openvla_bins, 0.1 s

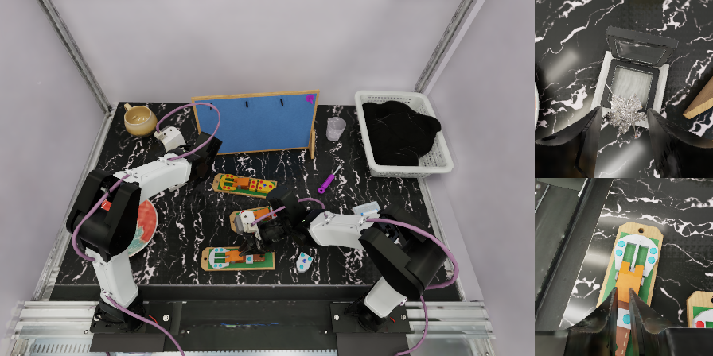R -69 198 844, -88 44 19, -29 -81 51, 8. L -279 -30 960, -64 -20 74, 67 -61 42, 44. Camera 889, 2 -54 -84

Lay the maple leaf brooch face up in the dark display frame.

128 128 128 128 128 128 24 128 128 128 128 128 128 99
